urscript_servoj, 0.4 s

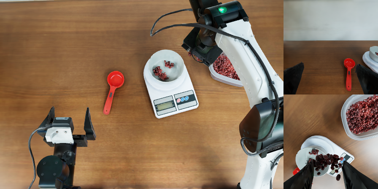R joints 17 119 113 -75 0 57, 425 -122 162, 16 5 -99, -63 -76 -14, 44. L joints -2 1 2 -6 -1 1, 243 244 180, 99 0 -11, 0 -100 1, 95. Camera 31 35 904, 34 1 -94, -1 -100 -2
servoj([0.2936, 2.0737, 1.9728, -1.3010, 0.0048, 1.0025]) # right
rq_move(136) # right
servoj([-0.0267, 0.0117, 0.0303, -0.1125, -0.0208, 0.0201]) # left
rq_move(0) # left

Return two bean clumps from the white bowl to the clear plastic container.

servoj([0.0412, 1.9245, 1.7471, -1.1486, 0.0791, 0.4123]) # right
rq_move(139) # right
